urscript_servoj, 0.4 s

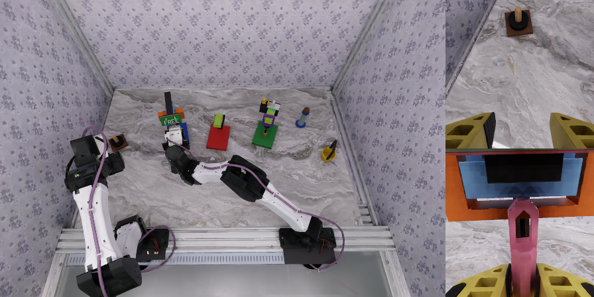R joints 62 149 104 44 52 1, 414 201 120, 98 18 -1, 18 -98 -2, 16. L joints 20 48 55 -59 1 1, 214 389 210, 57 22 -79, 36 -93 0, 43. Camera -169 -1 957, 50 0 -86, 0 -100 -1
servoj([1.0872, 2.5939, 1.8096, 0.7693, 0.9142, 0.0228]) # right
rq_move(211) # right
servoj([0.3538, 0.8367, 0.9526, -1.0218, 0.0132, 0.0142]) # left
rq_move(138) # left

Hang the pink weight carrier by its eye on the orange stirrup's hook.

servoj([1.0897, 2.5960, 1.7969, 0.7726, 0.9166, 0.0158]) # right
rq_move(254) # right
rq_move(139) # left
